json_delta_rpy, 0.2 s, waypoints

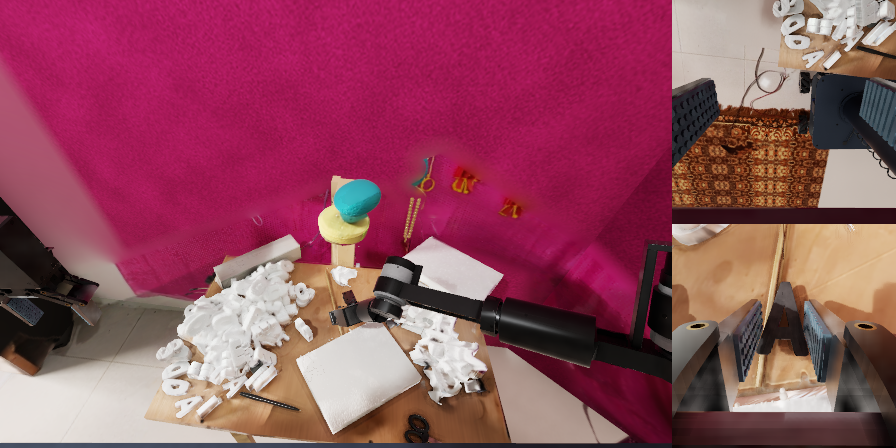R 590 -27 42, 49 19 -85, 36 -93 0, 29. L 375 425 376, 1 -2 -100, 0 -100 2, 84. Base. Camera 107 0 838, 73 0 -68, 0 -100 1

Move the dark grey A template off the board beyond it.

{"right": {"position": {"x": 5.1, "y": 1.0, "z": -13.0}, "rotation": {"roll": 0.1, "pitch": 0.0, "yaw": 0.1}, "grip": 0.31}, "left": {"position": {"x": -0.1, "y": -0.2, "z": 0.0}}}
